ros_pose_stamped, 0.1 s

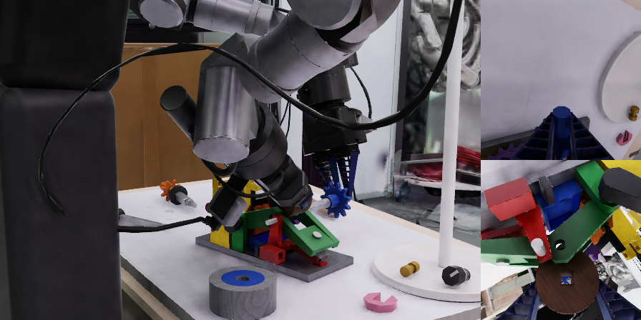R 298 -33 111, 60 49 -64, -26 87 42, 58. L 444 20 80, 8 -32 -94, 30 -90 33, 18. Camera -261 -909 385, 47 86 -21, 88 -48 0
right_pose: {position: {x: 0.2983, y: -0.0335, z: 0.1111}, orientation: {x: -0.047, y: 0.904, z: 0.251, w: 0.344}}
right_gripper: {position: 0.0577}
left_pose: {position: {x: 0.4438, y: 0.0205, z: 0.0804}, orientation: {x: 0.974, y: 0.154, z: 0.013, w: 0.168}}
left_gripper: {position: 0.0179}

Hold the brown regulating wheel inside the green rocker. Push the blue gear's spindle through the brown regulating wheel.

right_pose: {position: {x: 0.2970, y: -0.0316, z: 0.1051}, orientation: {x: -0.046, y: 0.904, z: 0.252, w: 0.343}}
right_gripper: {position: 0.0166}
left_pose: {position: {x: 0.4439, y: 0.0202, z: 0.0806}, orientation: {x: 0.974, y: 0.154, z: 0.013, w: 0.167}}
left_gripper: {position: 0.0000}
